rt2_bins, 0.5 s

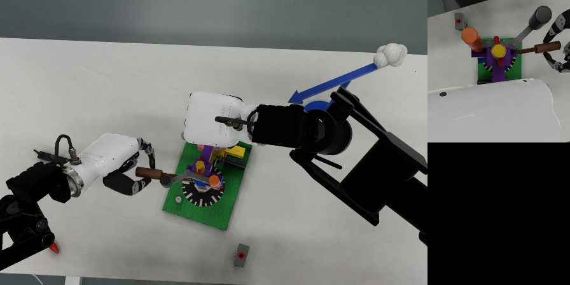R 418 27 231, -19 5 -98, 26 97 0, 15, tips -42 133 182, -43 171 195, -48 131 147, -67 136 137, -87 143 129. L 378 136 147, -14 -66 -73, 98 -20 -1, 18, tips 18 114 195, 17 168 199, 28 130 154, 49 134 148, 71 139 144. Camera 195 9 956, 30 2 -96, 6 -100 0

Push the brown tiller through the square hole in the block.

0 128 128 128 128 128 128 255 128 128 128 128 128 128 128 128 128 128 128 128 128 128 128 128 126 128 128 128 128 255 128 128 128 128 128 128 128 128 128 128 128 128 128 128 128
